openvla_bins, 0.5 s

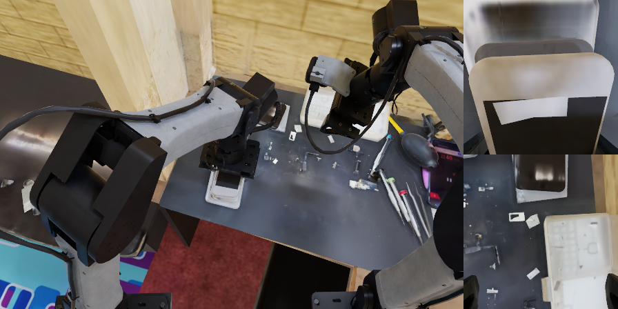R 197 -91 686, -31 19 93, 35 -89 29, 93. L -4 31 734, -2 43 90, 97 21 -8, 60. Camera 703, 0 -42 -91

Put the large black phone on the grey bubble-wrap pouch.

128 128 128 128 128 128 245 128 128 128 128 128 128 51
